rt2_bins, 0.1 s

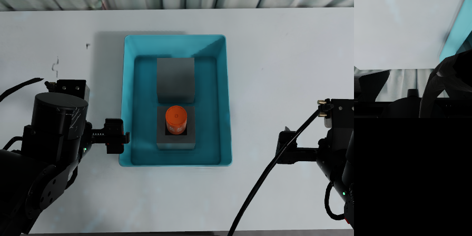R 396 -253 207, 64 0 -77, 0 100 0, 96. L 396 169 215, 49 1 -87, -1 100 0, 75. Camera 268 2 763, 26 1 -96, 2 -100 0

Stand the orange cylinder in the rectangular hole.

0 128 128 128 128 128 128 0 128 128 128 128 128 128 58
